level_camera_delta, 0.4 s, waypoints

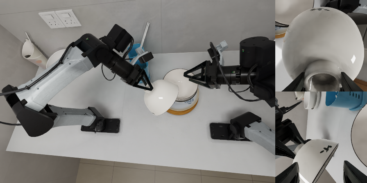R 109 472 253, -88 39 27, 43 89 12, 55. L -45 479 229, 68 63 -38, 42 -76 -49, 41. Camera 727, -15 90 40, 99 16 0

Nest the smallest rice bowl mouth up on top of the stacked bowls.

R510459492497505542501 L505456550476483472459
